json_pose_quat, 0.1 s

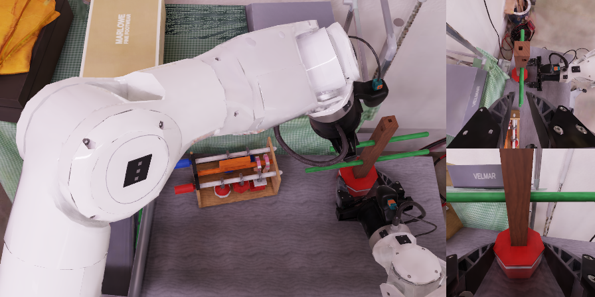R 422 -270 -67, 91 16 -38, 18 -98 0, 72. L 412 -197 129, 7 -38 -92, -98 -21 1, 28. Camera 24 3 876, 44 0 -90, 1 -100 0
{"right": {"position": [0.422, -0.270, -0.067], "rotation": [0.050, -0.827, -0.074, -0.555], "gripper": 0.072}, "left": {"position": [0.412, -0.197, 0.129], "rotation": [0.127, 0.764, -0.616, 0.147], "gripper": 0.028}}

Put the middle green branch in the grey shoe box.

{"right": {"rotation": [0.050, -0.827, -0.074, -0.556], "gripper": 0.031}, "left": {"position": [0.411, -0.206, 0.128], "rotation": [0.126, 0.758, -0.623, 0.149]}}
